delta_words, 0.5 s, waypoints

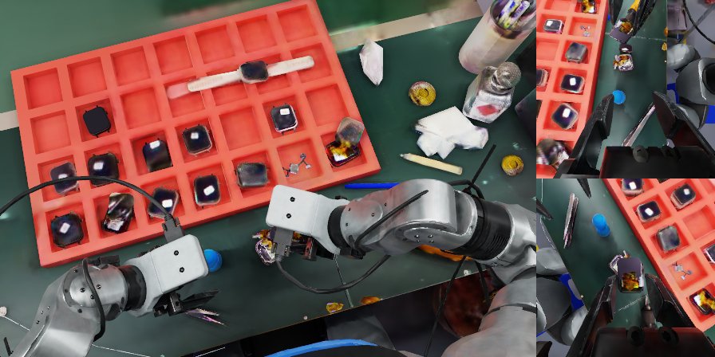R 34 637 124, -52 85 13, 23 0 97, 36. L -83 629 67, 63 74 22, 36 -3 -93, 50. Camera 716, 0 96 30, 100 0 0

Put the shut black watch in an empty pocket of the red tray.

R right 29 down 1 away 95 cw 26 close 11 L right 25 down 3 away 40 tipnear 3 ccw 3 tipleft 7 open 1
